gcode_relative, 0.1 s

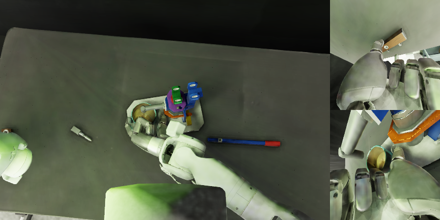R 459 63 43, 94 17 -29, 17 -98 0, 85, tips -63 -41 201, -63 -142 200, -29 -73 101, -9 -77 96, 10 -85 87. L 337 484 57, 0 0 -100, -11 99 0, 60, tips -52 61 199, -51 133 198, -23 80 98, -2 81 92, 15 86 84. Camera 175 2 1053, 28 0 -96, 0 -100 0

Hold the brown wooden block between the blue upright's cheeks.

T1 G91 G1 X0.0 Y0.0 Z0.0 A0.0 B0.0 C0.0 S86.8
T2 G91 G1 X0.0 Y0.0 Z0.0 A0.0 B0.0 C0.0 S61.5
